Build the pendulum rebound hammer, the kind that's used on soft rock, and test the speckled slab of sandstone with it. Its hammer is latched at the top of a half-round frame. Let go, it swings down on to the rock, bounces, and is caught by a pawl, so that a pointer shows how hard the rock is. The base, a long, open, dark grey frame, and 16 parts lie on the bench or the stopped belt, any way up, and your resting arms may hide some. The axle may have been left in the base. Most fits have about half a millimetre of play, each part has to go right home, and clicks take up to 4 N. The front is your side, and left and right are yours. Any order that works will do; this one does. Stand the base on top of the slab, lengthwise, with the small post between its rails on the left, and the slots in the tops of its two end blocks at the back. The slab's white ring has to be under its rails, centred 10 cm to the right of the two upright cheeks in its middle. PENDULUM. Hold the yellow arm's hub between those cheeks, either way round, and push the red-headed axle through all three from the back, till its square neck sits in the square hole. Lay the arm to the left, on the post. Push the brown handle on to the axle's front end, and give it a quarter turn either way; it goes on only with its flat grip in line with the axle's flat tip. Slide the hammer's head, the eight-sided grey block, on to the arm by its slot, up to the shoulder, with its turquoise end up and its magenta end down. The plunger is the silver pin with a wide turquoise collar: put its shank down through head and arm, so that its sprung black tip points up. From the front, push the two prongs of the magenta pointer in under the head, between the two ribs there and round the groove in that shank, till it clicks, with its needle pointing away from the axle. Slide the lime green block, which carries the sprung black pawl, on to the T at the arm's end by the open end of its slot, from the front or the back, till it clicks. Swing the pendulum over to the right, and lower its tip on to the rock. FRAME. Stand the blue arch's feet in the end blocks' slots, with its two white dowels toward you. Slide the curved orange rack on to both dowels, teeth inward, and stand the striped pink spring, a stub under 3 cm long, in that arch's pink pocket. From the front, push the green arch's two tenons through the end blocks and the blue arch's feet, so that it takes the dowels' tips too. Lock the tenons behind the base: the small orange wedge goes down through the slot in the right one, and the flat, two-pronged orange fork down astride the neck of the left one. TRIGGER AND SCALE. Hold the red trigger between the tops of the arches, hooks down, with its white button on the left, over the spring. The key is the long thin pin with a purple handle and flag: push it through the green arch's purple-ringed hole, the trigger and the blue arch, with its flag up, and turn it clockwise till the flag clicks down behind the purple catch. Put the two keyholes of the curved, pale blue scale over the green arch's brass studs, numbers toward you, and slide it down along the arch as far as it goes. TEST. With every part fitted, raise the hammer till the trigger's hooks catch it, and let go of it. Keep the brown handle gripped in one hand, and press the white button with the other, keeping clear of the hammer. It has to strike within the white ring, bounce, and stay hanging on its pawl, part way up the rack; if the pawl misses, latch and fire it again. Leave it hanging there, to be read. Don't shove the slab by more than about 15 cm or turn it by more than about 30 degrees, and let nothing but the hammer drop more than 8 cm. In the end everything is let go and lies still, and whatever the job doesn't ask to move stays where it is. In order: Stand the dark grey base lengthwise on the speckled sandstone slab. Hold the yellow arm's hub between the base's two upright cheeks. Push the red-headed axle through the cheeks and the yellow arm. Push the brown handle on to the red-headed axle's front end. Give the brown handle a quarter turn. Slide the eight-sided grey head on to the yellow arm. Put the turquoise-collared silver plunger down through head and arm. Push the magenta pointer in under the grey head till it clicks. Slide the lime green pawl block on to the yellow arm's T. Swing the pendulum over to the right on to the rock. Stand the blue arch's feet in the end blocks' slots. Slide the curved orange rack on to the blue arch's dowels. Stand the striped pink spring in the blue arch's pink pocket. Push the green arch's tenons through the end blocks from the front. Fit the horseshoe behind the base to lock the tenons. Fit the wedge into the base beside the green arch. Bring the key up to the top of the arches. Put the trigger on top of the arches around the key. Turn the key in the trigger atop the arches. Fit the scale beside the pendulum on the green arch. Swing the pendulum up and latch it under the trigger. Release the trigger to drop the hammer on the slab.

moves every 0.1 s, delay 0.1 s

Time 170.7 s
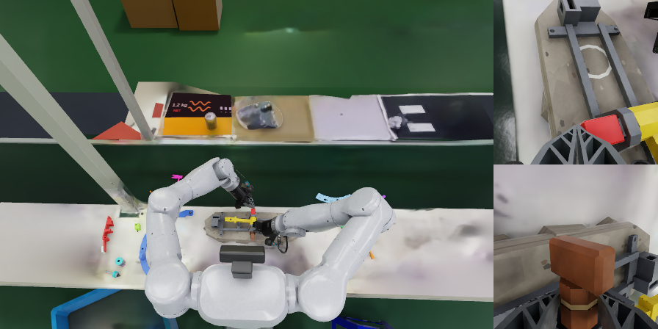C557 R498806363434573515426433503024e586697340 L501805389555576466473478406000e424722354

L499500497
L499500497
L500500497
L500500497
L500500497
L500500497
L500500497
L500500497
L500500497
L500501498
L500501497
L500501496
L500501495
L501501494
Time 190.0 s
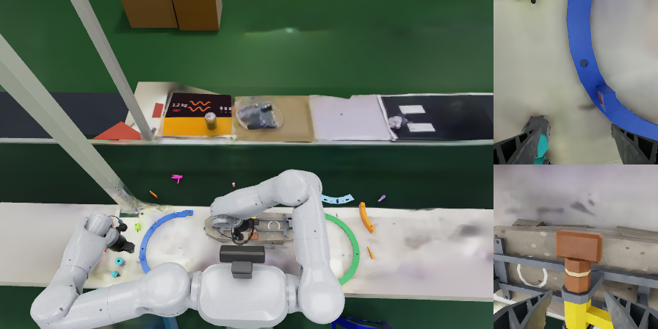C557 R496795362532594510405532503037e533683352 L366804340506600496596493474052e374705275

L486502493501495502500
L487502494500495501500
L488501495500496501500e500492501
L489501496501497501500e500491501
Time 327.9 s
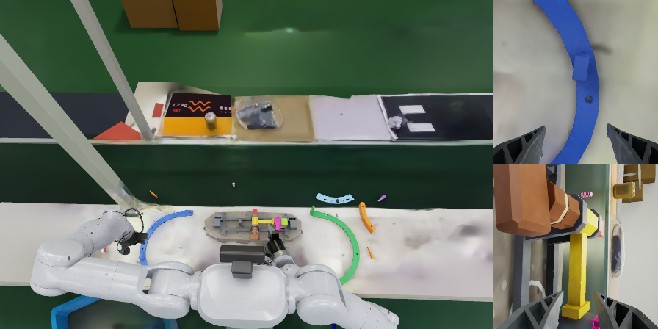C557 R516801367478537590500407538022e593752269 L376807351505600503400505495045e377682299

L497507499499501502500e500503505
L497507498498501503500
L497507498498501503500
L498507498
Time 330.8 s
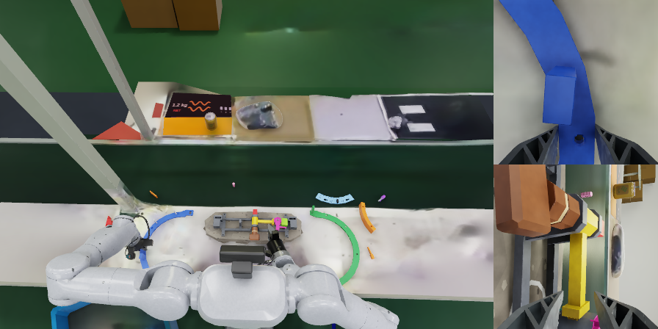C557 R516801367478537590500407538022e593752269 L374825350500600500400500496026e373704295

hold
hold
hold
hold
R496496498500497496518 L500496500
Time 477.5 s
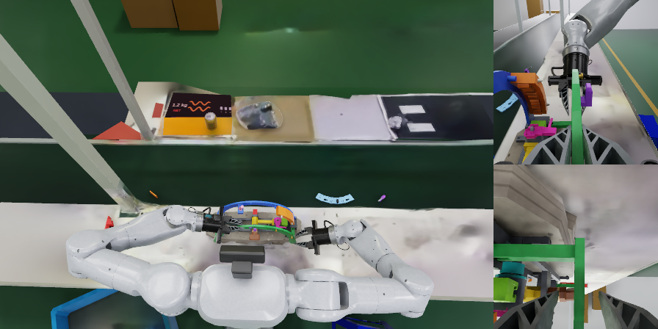C557 R543804352413550502497500400028e610724289 L492767353596526498497500400007e377709314

R495503499
R495503499
R495502499
R497501499500499500471
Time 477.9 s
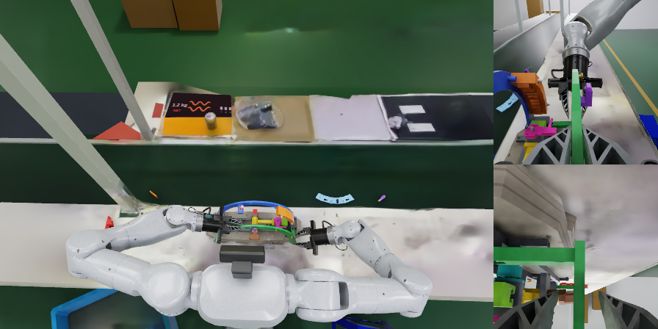C557 R541805352413550502497500400028e610725290 L492767353596526498497500400007e377709314

R498501499500499500471
R499500500500500500485
R499500500500500500494
R500500500500500500494
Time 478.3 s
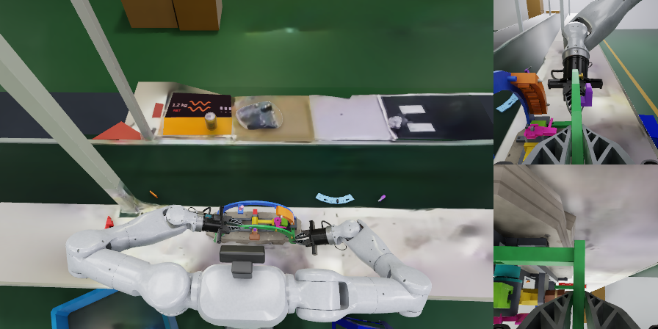C557 R541805352413550502498500400007e610725290 L492767353596526498497500400007e377709314

R500500499500500500494
R500500499
R499500500
R500500500
hold
L500500500499500500514
L500500500499500500511
L500501499500500501508
L500503498
L500503498
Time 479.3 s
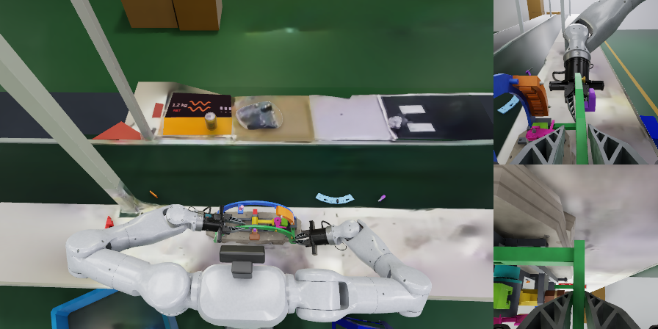C557 R541805352413550502498500400007e610725290 L492766353597526498498501400017e377709313

L499502499
L492500499
L485497500
L482496502
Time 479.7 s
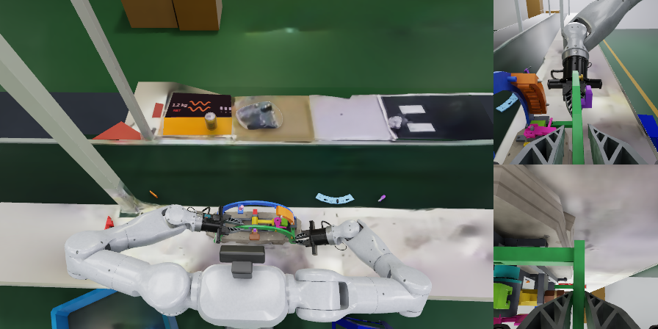C557 R541805352413550502498500400007e610725290 L489766353596527497497500400017e376709311

L481495502
L479492502501500504500
L477490503502500508500
L479491503504500509505
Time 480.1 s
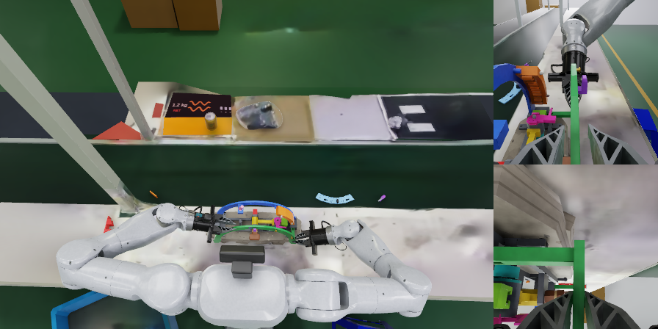C557 R541805352413550502498500400007e610725290 L481764353595532497497500400017e374708304

L481495502504500510505
L490497501522509505500
L497497502540517500500
L500498501545520499500
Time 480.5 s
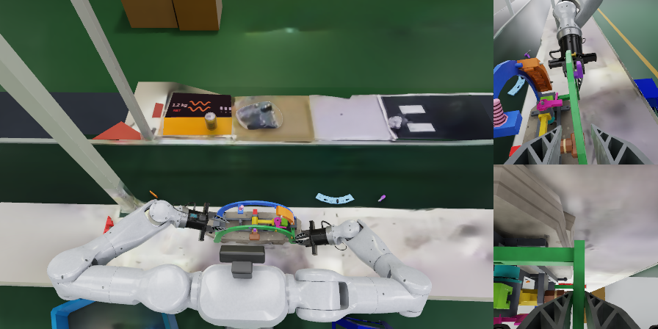C557 R541805352413550502498500400007e610725290 L476763353591541498484531406022e373707298

L501498500545520498500
L501498500545520498500
L500499499544520498500
L501498499545520498500
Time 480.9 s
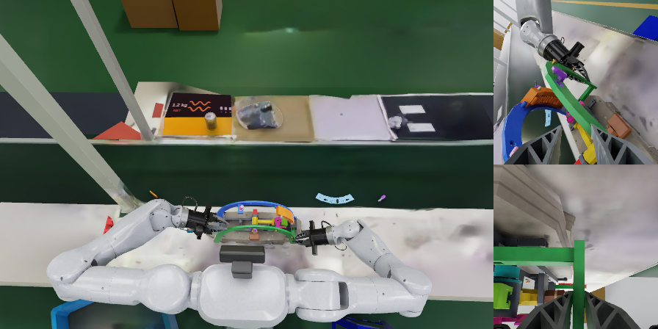C557 R541805352413550502498500400007e610725290 L476763354591541498462581455022e373707298

L501499499545520498500
L501499497547521498500
L501499497550523498500
L501498496554525498500
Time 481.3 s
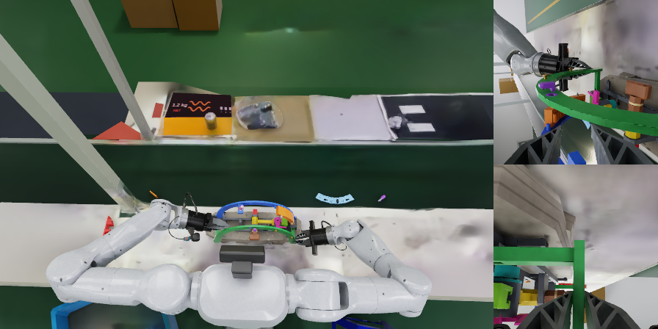C557 R541805352413550502498500400007e610725290 L476764355591541500460590516022e373707297

L501498495556527498500
L500498494556528498500
L500499495555527499500
L500500497550523499500
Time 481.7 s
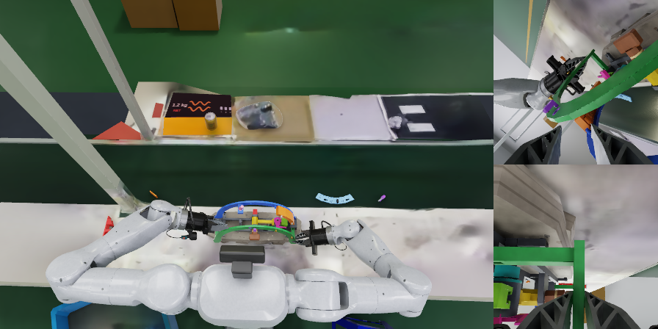C557 R541805352413550502498500400007e610725290 L476763354591541499480549585022e373707297

L501499498546521498500
L494504499526513503500
L486510499507504508500
L479516501503501512500
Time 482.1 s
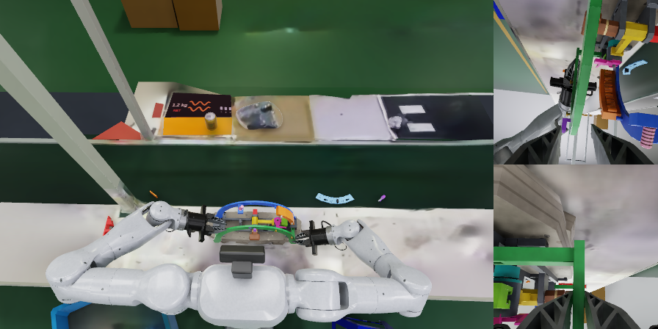C557 R541805352413550502498500400007e610725290 L474765354589546498497510599022e373707296

L475522501503501515500
L485514501502501510500
L485514501502501509500
L479522500503502513500
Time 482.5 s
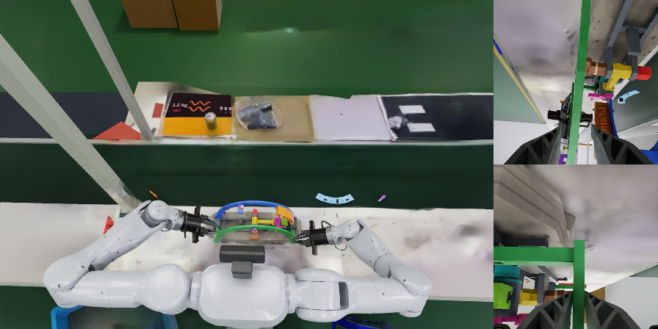C557 R541805352413550502498500400007e610725290 L465773354580561498497507600022e372707293

L485515501502501510500
L487517501502501510500
L483526500503503514500
L490518499502502509500
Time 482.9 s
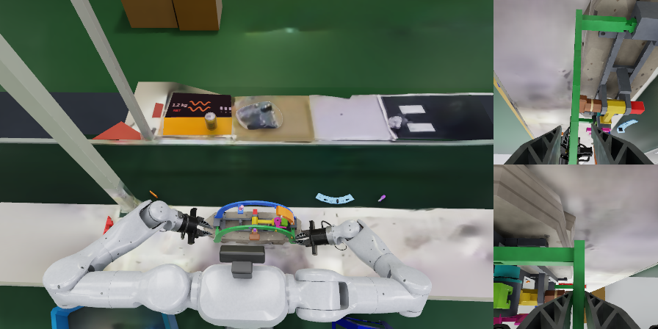C557 R541805352413550502498500400007e610725290 L458783354567574499499502600022e373707294

L495520498501502509500
L493531499502503514500
L497521497501502509500
L502516496500502506500e502508509
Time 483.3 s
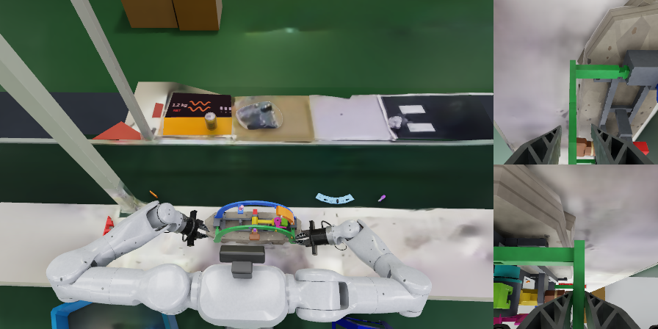C557 R541805352413550502498500400007e610725290 L455791354556583499501500600022e373707298

L502521499501501507500
L508522497500501504500
L510519496
L506511498
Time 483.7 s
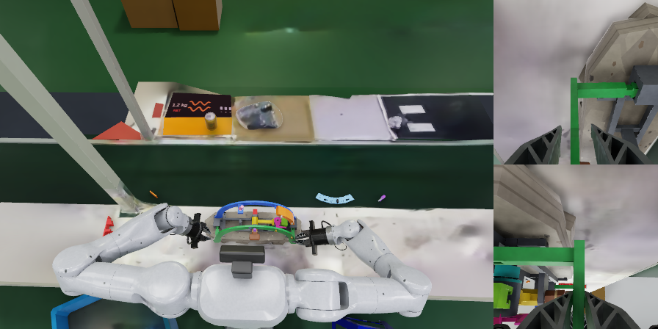C557 R541805352413550502498500400007e610725290 L457799354551586500501499600022e374710302

L505509498e502509504
L505510500e502509505
L506511498
L504507499
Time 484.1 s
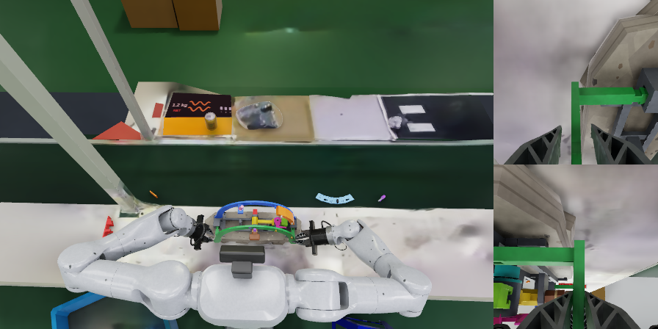C557 R541805352413550502498500400007e610725290 L459802354550586500501499600022e375712305

L503505498
L503506499
L504507499
L504508499
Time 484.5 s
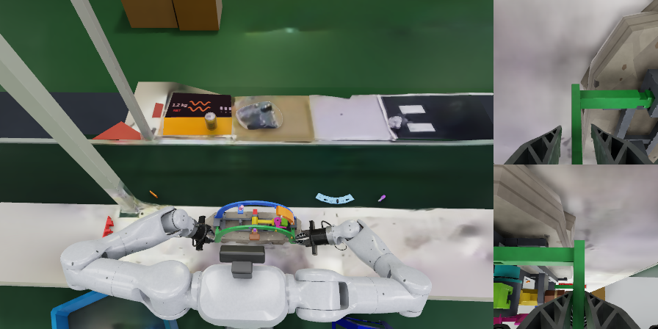C557 R541805352413550502498500400007e610725290 L460804354551586500502499600022e375713307

L504508499
L502505499
L501502499
hold
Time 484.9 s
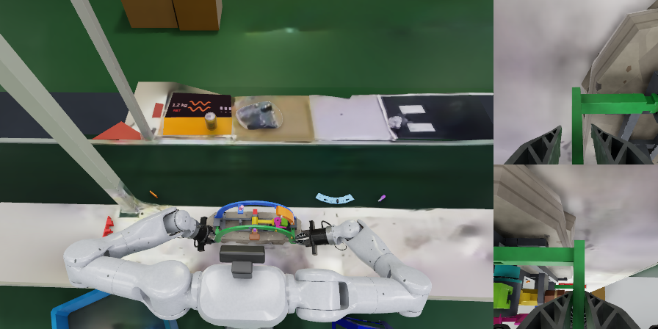C557 R541805352413550502498500400007e610725290 L461806354550586500502500600022e376714308

hold
R499500502500500500516 L500500501
R499500504500500500516 L500500503
R500500505499500500513 L500500504
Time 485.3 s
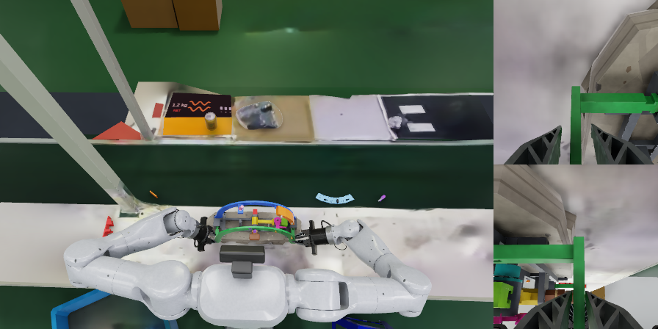C557 R540805353413550502498500400020e610725290 L461806354550586499502500600022e376714308

R501501504 L500500504
R500501503 L500499503
L500498502
L500498502
